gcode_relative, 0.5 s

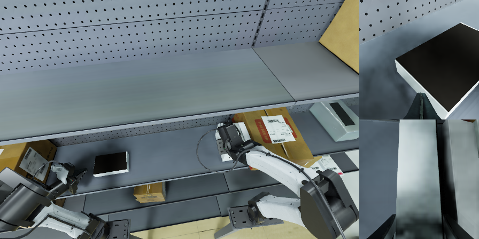R 304 -254 95, 64 -14 -76, 0 -98 19, 39. L 246 416 65, 75 -54 -39, -59 -81 0, 0. Camera -96 -7 807, 62 -4 -78, -10 -99 -2

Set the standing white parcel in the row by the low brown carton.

T1 G91 G1 X0.0 Y6.9 Z46.5 A-0.7 B-2.5 C-0.1 S40.6
